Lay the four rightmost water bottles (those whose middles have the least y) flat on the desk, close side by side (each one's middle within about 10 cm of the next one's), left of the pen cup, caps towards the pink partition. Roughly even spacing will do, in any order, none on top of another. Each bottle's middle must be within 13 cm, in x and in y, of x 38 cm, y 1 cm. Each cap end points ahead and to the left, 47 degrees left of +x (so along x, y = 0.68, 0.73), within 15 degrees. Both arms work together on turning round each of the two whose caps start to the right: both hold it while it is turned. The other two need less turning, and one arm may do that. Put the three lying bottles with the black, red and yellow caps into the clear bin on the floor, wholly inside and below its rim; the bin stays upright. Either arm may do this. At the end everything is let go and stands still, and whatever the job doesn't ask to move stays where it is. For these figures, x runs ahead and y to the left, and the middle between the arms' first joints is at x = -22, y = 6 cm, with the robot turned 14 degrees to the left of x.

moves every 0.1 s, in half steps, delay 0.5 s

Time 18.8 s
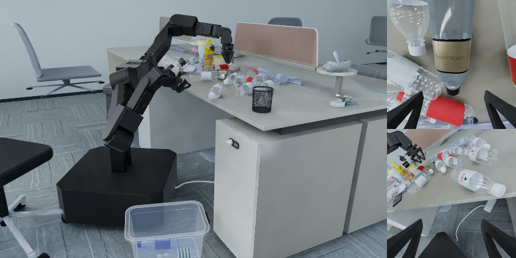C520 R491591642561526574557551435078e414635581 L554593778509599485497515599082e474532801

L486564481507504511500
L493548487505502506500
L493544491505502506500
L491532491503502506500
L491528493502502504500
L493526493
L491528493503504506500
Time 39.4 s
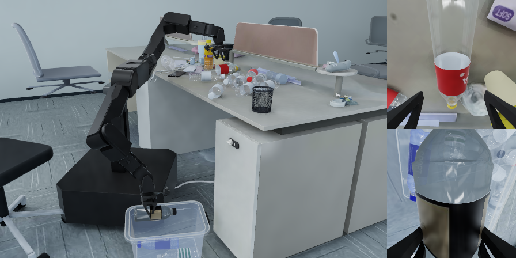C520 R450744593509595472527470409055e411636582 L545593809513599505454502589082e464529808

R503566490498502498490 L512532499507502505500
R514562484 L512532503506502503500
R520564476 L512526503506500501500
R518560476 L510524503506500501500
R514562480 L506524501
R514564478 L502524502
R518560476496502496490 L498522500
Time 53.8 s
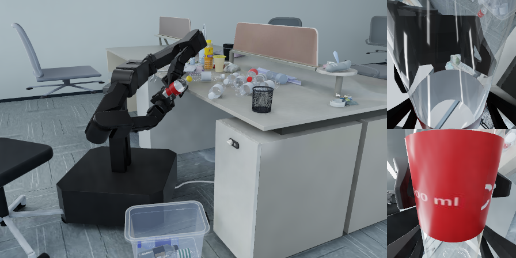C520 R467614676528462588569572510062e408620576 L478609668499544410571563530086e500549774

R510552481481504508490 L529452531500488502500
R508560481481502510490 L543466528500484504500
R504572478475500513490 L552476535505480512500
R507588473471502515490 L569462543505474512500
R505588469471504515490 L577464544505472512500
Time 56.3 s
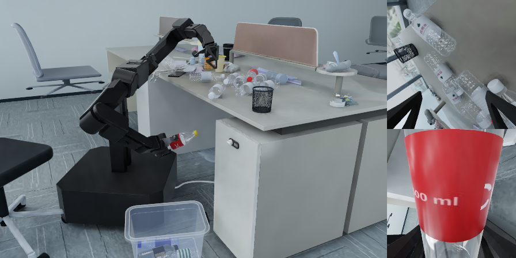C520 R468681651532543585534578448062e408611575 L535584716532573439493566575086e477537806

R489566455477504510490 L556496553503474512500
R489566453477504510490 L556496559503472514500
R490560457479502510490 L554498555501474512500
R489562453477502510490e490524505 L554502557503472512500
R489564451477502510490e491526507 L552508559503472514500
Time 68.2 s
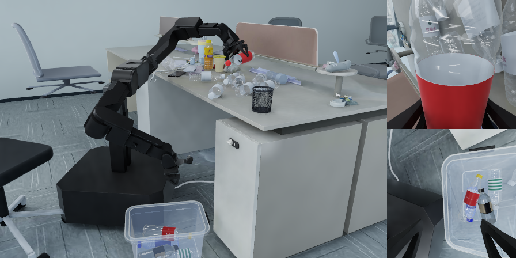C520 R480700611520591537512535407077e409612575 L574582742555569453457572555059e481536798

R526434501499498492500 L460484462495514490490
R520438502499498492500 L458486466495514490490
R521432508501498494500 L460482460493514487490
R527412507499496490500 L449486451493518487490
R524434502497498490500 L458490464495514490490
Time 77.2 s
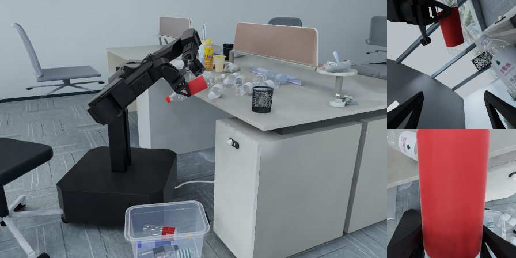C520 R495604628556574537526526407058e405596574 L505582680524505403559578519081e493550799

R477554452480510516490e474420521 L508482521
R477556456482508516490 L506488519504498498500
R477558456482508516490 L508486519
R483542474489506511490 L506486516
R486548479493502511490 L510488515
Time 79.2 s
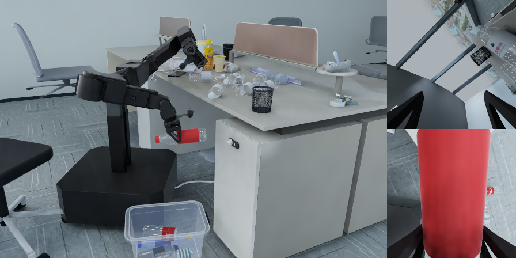C520 R485655601533594496510492401058e403576577 L509574692524509403562576522081e484548812

R489558493498500504490 L509486513502496496500
R493564487494498503490 L507486513
R485586491499498506490 L510482517
R488562497 L510486517
R489556491498498502490 L510486515
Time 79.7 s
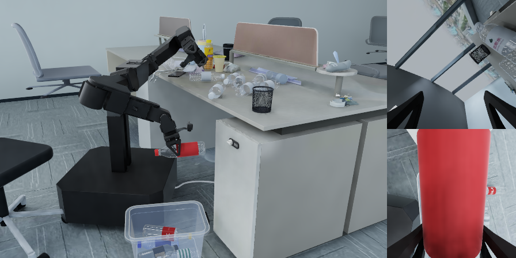C520 R483669599531595496513491401058e408583575 L510572694525510404561575523081e482548814

R491564487496496500490 L510486515502496498500
R479588492496498504490 L510482519
R484564498 L510484515
R485558495498498504490 L510486515
R487562489 L510486515
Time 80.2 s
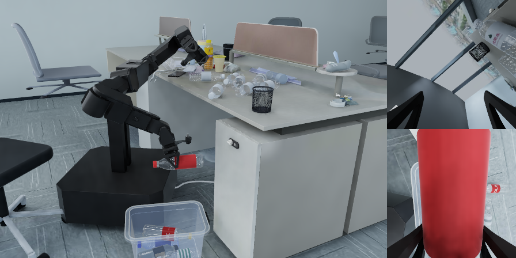C520 R483681597532595493515487402058e411591574 L511570696525511404562575524081e480548816

R479584490496498504490 L510482519502496498500
R480564498 L510484515
R483558496498498502490 L508484515
R485564489496496498490 L508488515
R473584491496498502490 L510484519
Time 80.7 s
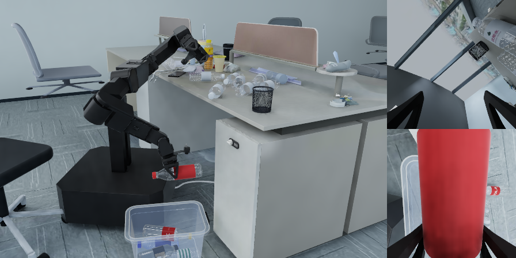C520 R480696595531595491518485403058e413600574 L511569698525512404562574525081e478547817

R476564498 L510484515
R479558496498498504490 L508484515502498500500
R485564489494496501490 L508484515
R475584493494496503490 L510480519
R474564501 L510486515
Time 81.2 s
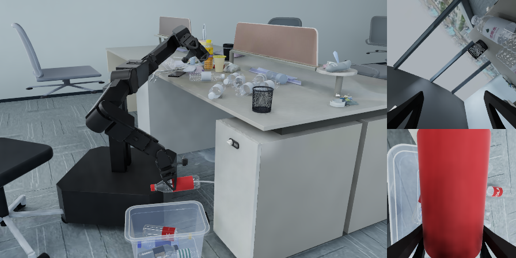C520 R477711593531594489521482404058e414610574 L512567701526512404562574526081e476547819

R477558494 L508486515
R483562488494498501490e491550515 L506484517502496498500
R475584491494496503490e492566521 L508480521
R476564502 L508482515
R489550487496500498490 L508486515
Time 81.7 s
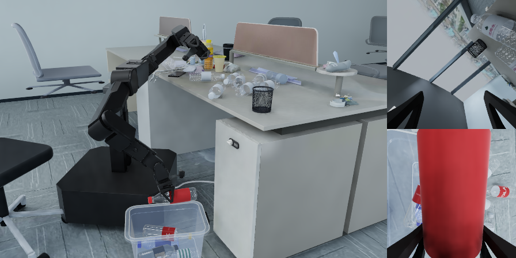C520 R473726593530595488524480405058e415621577 L513565703526513404561574527081e474547821

R490558481492498499490 L506486516
R480580484492500501490 L510482519
R482560502 L508484515
R485556493 L508484515
R492562481496498500490 L506484517
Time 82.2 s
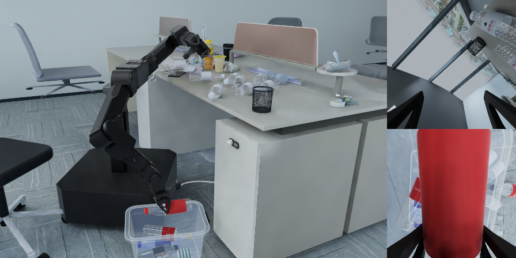C520 R470738592532594486528477407058e414632580 L514563705526515405562574528081e472547822

R489580475492498503490 L508480521500496498500
R493556491 L508482517
R501552488 L505482514
R508560483 L506482516
R510576481 L506480519502496498500
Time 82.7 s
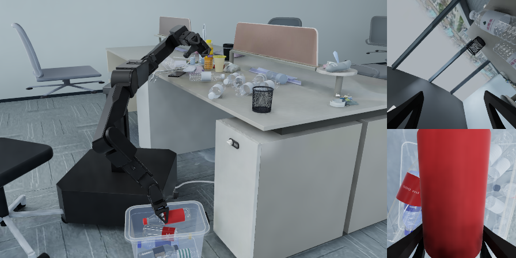C520 R467753588532593483529473408058e416641585 L514562707526515405561574528081e471548824

R503554494 L506482517
R499546486 L504480516
R502542482 L504484516
R506544479494502501490e526540542 L506482517
R504540496 L506482516
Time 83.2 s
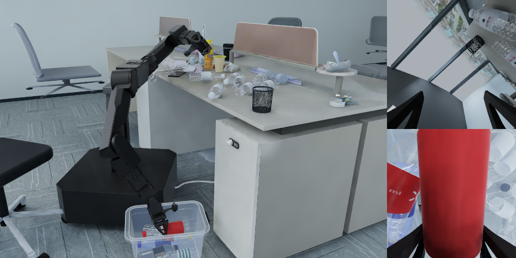C520 R468769587532593483530473408058e420652592 L516560710527516405561574530081e469548825

R502526496 L503486512
R507516487 L503486512
R511514487 L503486512
R507518493 L503484514
R506518501 L503484512
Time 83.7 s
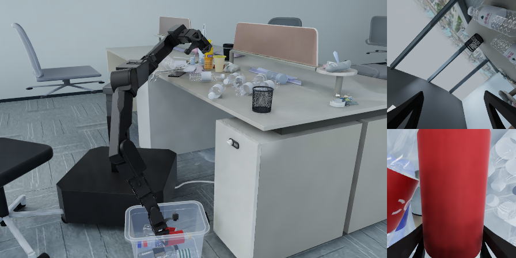C520 R467780586531594483532473409058e427661600 L516558712527516405561573530081e468548826

R504518500 L503484512
R504516498 L503486512
R504514498 L501486512
R502508500 L501486510
R500504500 L501488508
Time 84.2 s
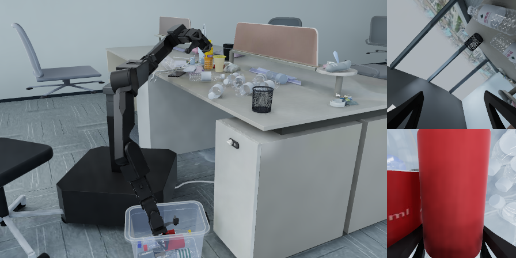C520 R468783584531593481529472409058e431665605 L516557713527516405561573530081e467548827

L501488506
L501490506
R502502504 L501490506
R502502504 L501492506
R502502504 L500496504
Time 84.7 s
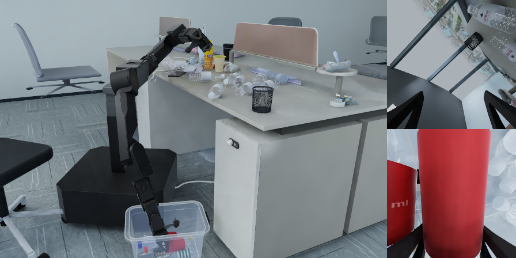C520 R468786584531593481529472409058e434667609 L517557714527516405561573530081e466548828

R504502504
R504500502
hold
hold
hold
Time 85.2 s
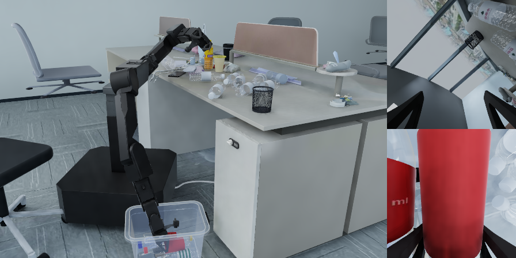C520 R468786583531593481530471409058e435668609 L517555714528515405561573530081e466548828

R500500502500500500515
R500500500500500500515
R500500502500500500511
R498500502
R497476506502498496500
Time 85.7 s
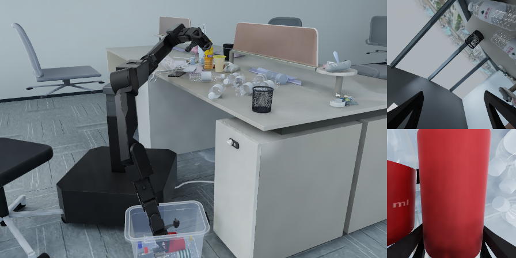C520 R468786584531593481530471409058e435668610 L517555714528515405562573530081e466548828

R493454513503498494500
R488424521507496491500
R492408517507500491500
R522390534513492491500
R541382544515488492500
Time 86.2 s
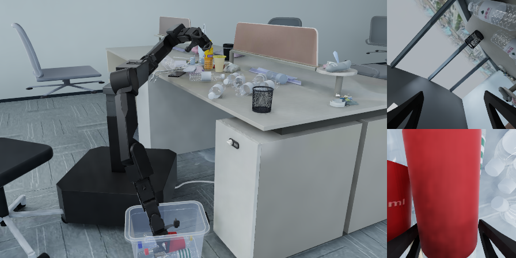C520 R469785584531593479530470410071e432665607 L517555714528515405562573530081e466548828

R556378536513486493500
R557380526512484495500
R560384514512484497500
R575380502512482495500e498426464
R585374489507484493500e501428468
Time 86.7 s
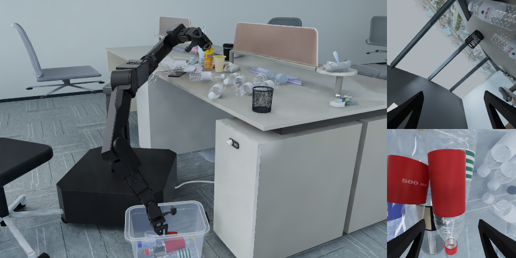C520 R468765589534593486535474410071e419651591 L517555714528515405562573530081e466548828

R580376480505486493500
R574378480506484495500
R572376477506486495500
R568374477503486494500
R564374475503486492500
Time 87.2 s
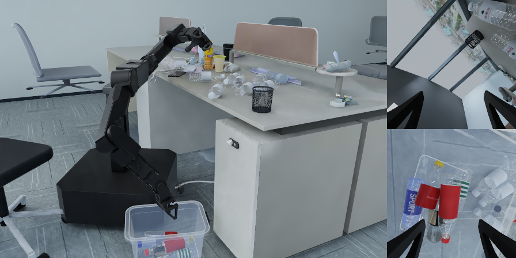C520 R480741594534594501549483414071e418634581 L517555714528515405562573530081e466548828

R558374480505486493500
R556372478503488494500
R554370476503488490500
R548368475503488490500
R542368474501490492500
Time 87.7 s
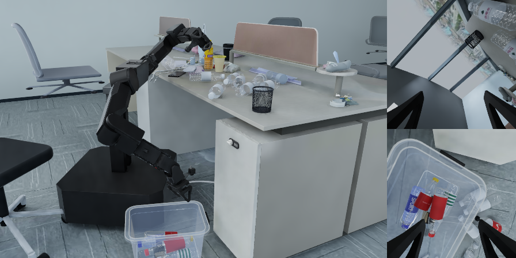C520 R493715592532594512562488423071e420620577 L517555714528515405562573530081e466548828

R542368476501492490500
R535368472503494488500
R529368471503494488500
R527368473501494486500e492480497
R530368479500494484500e496486498
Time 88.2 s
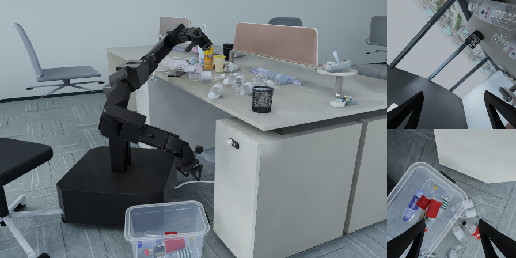C520 R503687591531593521574490433071e421610575 L517555714528515405562573530081e466548828

R531370489502492484500
R532370495504492481500
R534372502504492481500
R531382511504492483500
R537386526506490481500
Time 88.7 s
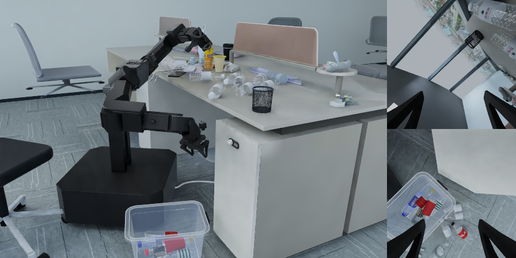C520 R509659590534590526580486442071e421605574 L517555714528515405562573530081e466548828

R536394533506490483500
R545400544507490487500
R552406553507490487500
R559418566507490491500e564466514
R558426574508492495500e566456517
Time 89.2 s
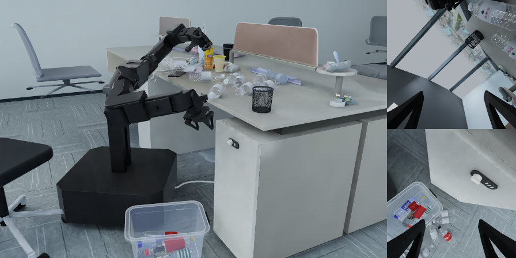C520 R516628591544585531583476449071e425601574 L517555714528515405561573530081e466548828

R551442565506494499500
R544458560506494501500
R542466554504496502500
R528472533e525464511
R526472538504498502500e524456514
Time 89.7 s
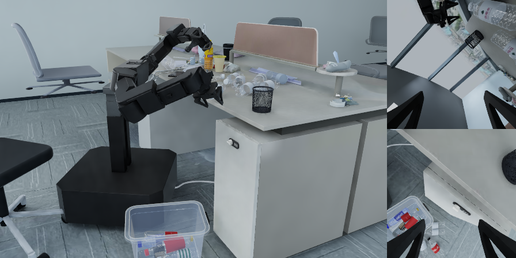C520 R527606605548579537584470455071e438596577 L517555714528515405561573530081e466548828

R532476535501502506500
R540472554505500506500
R529480549504496504500
R527484544502498504500e526458521
R533484543503504506500e529450527
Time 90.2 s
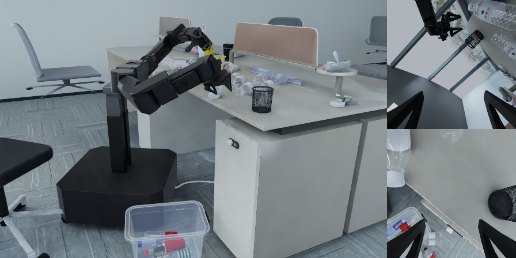C520 R536598617546579540586471458071e449588581 L517555714528515405561573530081e466548828

R540478554499502508500
R529486549503498506500
R529496547501500506500
R531496543501504508500e530458533
R540492560501504510500e541448548
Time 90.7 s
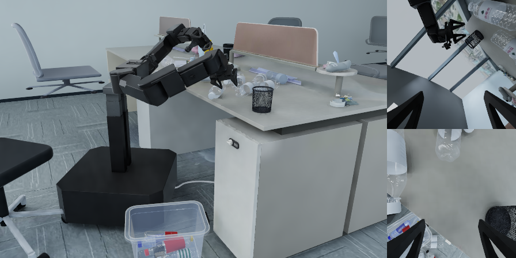C520 R543594628543581539587475457071e457581587 L517555714528515405561573530081e466548828

R527490547499502506500
R525496546501502506500
R529502545499506510500
R537500565499504510500e544462558
R526496558e529458549
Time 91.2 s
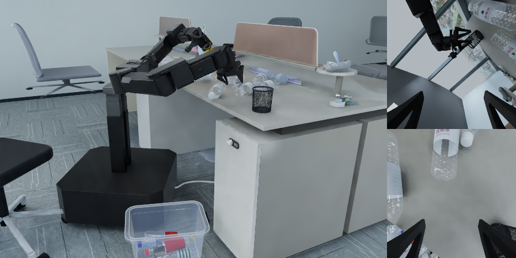C520 R551593641538584539588480457071e466574594 L517555714528515405561573530081e466548828

R522496542497504506500
R526498542499510510500
R532504559497508510500
R522500558499502506500
R516500541499504506500e519472544
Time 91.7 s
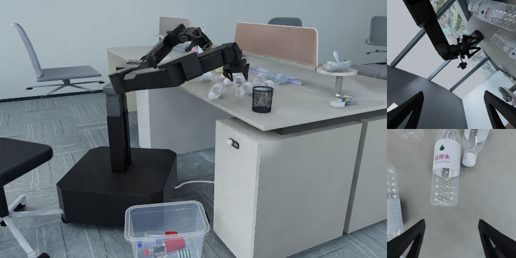C520 R558593656533587537589483458071e475567605 L517555714528515405561573530081e466548828

R517500524501508506500e512470539
R518498522496508504500
R511496533
R511498525500502504500
R510498515500504504500e505482528
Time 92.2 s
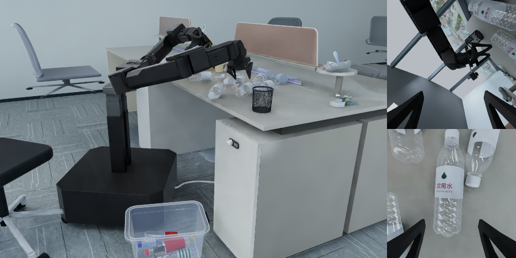C520 R562594667529590534588489455071e482562616 L517555714528515405561573530081e466548828

R509500513502506504500e503478528
R507496511
R508492515500504502500
R510496515
R507496513
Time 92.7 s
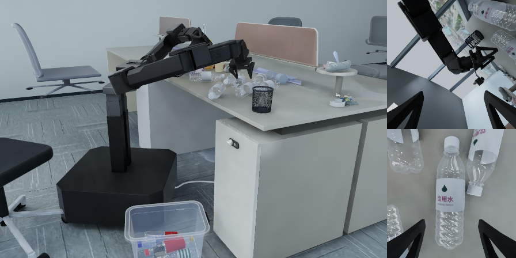C520 R565595672527591531587490452071e484558623 L517555714528515405561573530081e466548828

R505496506e499488514
R504496500e497488508
R504494496
R502492502
R502494504
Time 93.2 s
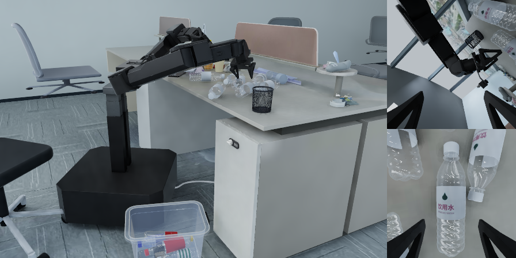C520 R566595675527592529587490451071e485555627 L517555714528515405561573530081e466548828

R502494504
R500494504
R500496502
hold
hold
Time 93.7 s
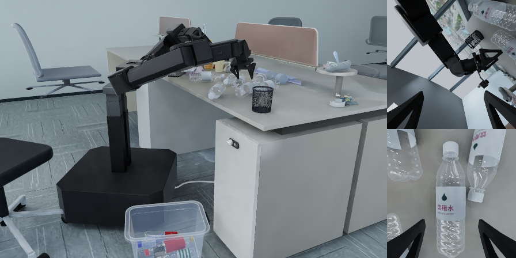C520 R566595675526592529586491450071e485554628 L517555714528515405561573530081e466548828

hold
R497524494500500502510
R497548490498500504510
R496568484495500507506
R495576486495500509500
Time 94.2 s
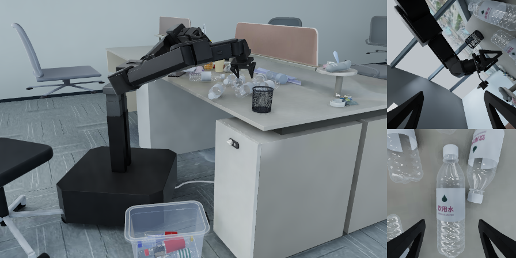C520 R567594675527592529586491450071e485555629 L517555714528515405561573530081e466548828

R494570484497500508500
R494544483
R496536482
R496536484
R494542484
R494544483494500505500
